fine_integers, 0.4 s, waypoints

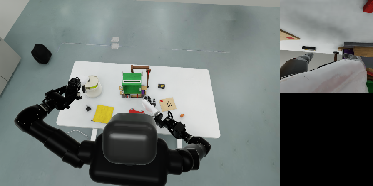R 451 -94 2, 82 -16 -54, 14 99 -9, 65, tips -26 123 205, -30 198 210, -39 127 163, -60 130 156, -82 134 150. L 454 340 147, -3 -12 -99, 100 0 -3, 78, tips 27 98 188, 25 206 194, 37 127 148, 58 132 141, 79 136 135. Camera -81 -48 1099, 47 2 -88, 4 -100 -1
45102,-9414,237,941,21488,-1777,6501,-2569,12282,20518,-2963,19831,21046,-3893,12732,16291,-6038,13031,15627,-8150,13383,15025,45423,34015,14655,21691,21816,-1660,7758,2682,9781,18836,2549,20589,19354,3686,12684,14799,5834,13195,14135,7947,13605,13491

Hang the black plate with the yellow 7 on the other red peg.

55045,-18796,-1095,1338,22596,-669,7014,-2568,12319,20508,-2974,19779,21066,-3893,12732,16291,-6034,13031,15618,-8150,13383,15025,45439,34038,14674,21691,21817,-1660,8022,2690,9860,18849,2572,20508,19395,3685,12684,14798,5834,13195,14135,7947,13605,13491
